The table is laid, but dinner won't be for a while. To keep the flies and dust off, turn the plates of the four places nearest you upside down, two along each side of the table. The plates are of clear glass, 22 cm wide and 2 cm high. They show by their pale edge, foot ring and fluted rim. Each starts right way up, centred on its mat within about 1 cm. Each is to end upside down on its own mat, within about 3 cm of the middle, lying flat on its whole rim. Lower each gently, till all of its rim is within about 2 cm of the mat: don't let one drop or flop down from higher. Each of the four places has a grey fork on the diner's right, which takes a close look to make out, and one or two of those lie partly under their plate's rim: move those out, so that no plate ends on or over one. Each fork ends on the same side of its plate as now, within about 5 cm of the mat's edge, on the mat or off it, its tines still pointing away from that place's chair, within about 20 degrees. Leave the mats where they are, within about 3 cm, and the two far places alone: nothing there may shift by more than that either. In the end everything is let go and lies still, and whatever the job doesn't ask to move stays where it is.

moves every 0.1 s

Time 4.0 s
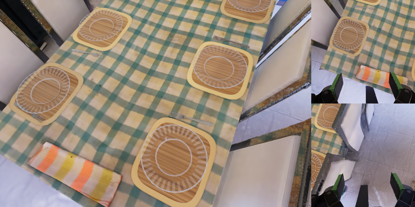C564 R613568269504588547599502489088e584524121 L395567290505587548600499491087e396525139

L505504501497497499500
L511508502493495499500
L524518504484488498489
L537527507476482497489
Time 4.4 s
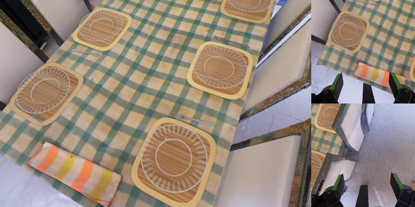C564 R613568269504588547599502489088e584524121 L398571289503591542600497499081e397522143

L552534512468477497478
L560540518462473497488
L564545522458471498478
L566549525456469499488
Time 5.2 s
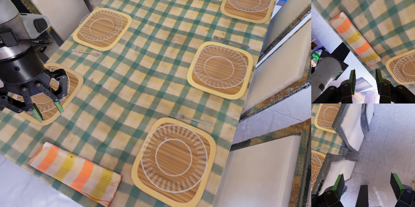C564 R613568269504588547599502489088e584524121 L433600294495594467581523553037e406499206

L575552524462465511489
L576553523464464513500
L578553523467463515500
L579554522469462517500
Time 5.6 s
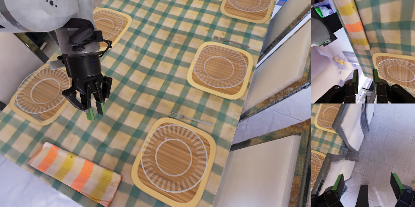C564 R613568269504588547599502489088e584524121 L455618299501577437552554566030e408512245

L577553522473461519500
L575553522475460520500
L570551521479460520500
L567549520482461519500
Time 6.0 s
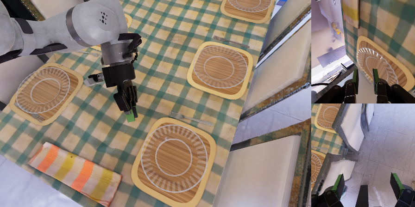C564 R613568269504588547599502489088e584524121 L477637303517562423510576564030e414533265

L558542519486465516500
L552537518490469514500
L539525515494477510500
L529516512496483507500
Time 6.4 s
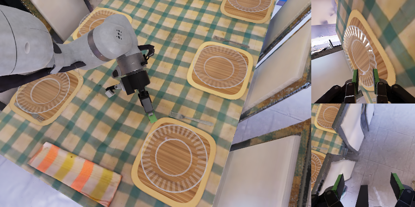C564 R613568269504588547599502489088e584524121 L490649307531557424481582554030e418544271

L518506509498489504500
L511500507499493502500
L508497505499496501500
L507497504499497500500
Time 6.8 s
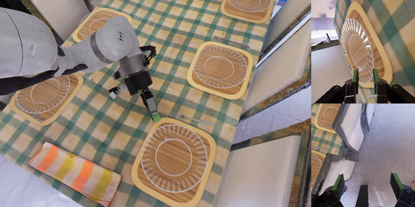C564 R613568269504588547599502489088e584524121 L492651308533558425476582552030e419545272

L507497504
L507498503
L506498503
L506498503
L506498502
L507498502
L507498502
L507498502
L507498502
L507498502
L505498502
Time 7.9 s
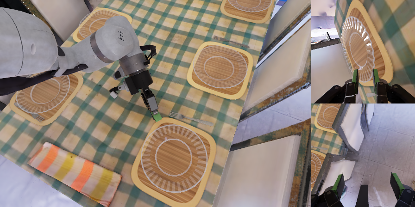C564 R613568269504588547599502489088e584524121 L493650308535557426475582552030e419546272

L503499502
L502500501
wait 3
L500502500
L500505499
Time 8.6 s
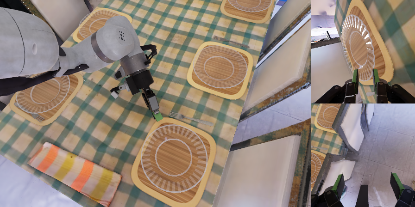C564 R613568269504588547599502489088e584524121 L494650309535557426475582551030e420546272

L500511496
L500517494
L501521492
L501524490
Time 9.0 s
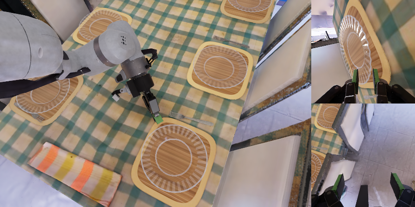C564 R613568269504588547599502489088e584524121 L494655307535557425474582550030e421548272

L502521488
L502518487
L503512485
L503508484
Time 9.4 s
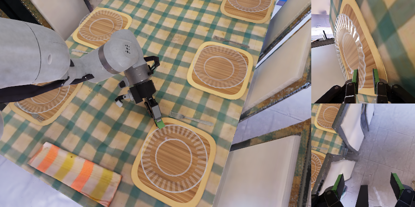C564 R613568269504588547599502489088e584524121 L496660305535556425473583550030e422550273

L504504483
L504502481
L503502480503501498500
L502502479503501499500
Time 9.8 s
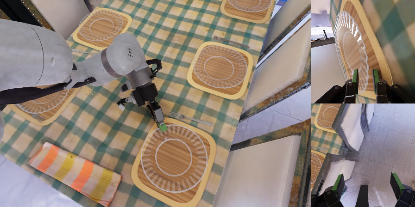C564 R613568269504588547599502489088e584524121 L498661302536556425474583549030e423549272

L501502480503501499500
L500502482
L498502485
L497502487
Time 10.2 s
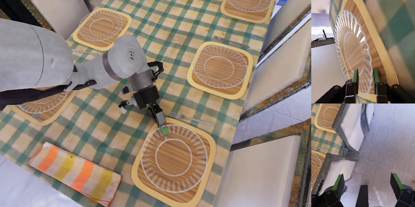C564 R613568269504588547599502489088e584524121 L499661300536557426473582550030e423547271

L496502489502502498470
L496502489502502498470
L496502489502502498471
L497500490501502498486
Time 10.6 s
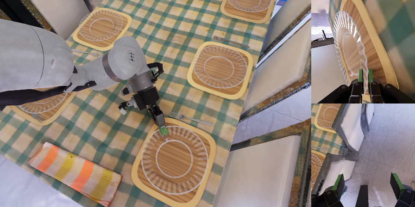C564 R613568269504588547599502489088e584524121 L499661299536557426473582550011e423547271

L497499491502502499489
L497499491502502499489
L497499491502502499489
L497499491
L497499492
L496499492
L496499493
